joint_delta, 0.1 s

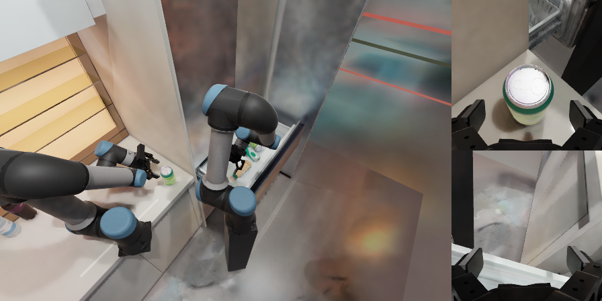R joints -215 -71 130 -104 -78 167, 304 -239 318, -44 57 -69, 54 79 30, 85. L joints -200 -94 152 -164 -127 64, 303 127 422, 1 -64 -76, -100 -2 0, 85. Camera -386 -110 1381, 61 -11 -78, -18 -98 0

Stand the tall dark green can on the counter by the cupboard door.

R518588405373438341501 L500500500500500500499
